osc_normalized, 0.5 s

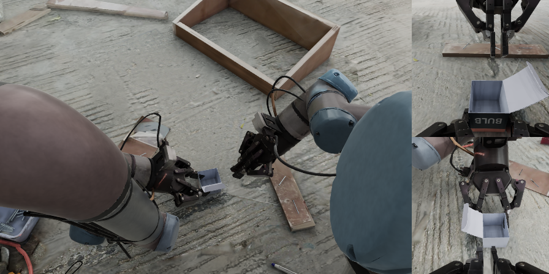R 487 -72 76, -12 62 -77, 99 15 -4, 12. L 489 17 19, 14 -78 -61, -99 -17 0, 47. Camera 59 38 759, 62 -4 -78, -7 -100 0

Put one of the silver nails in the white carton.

[0.455, -0.502, -0.116, -0.787, -0.092, -0.357, 0.72, 0.000, 0.000, 0.000, 0.000, 0.000, 0.000, -0.07]
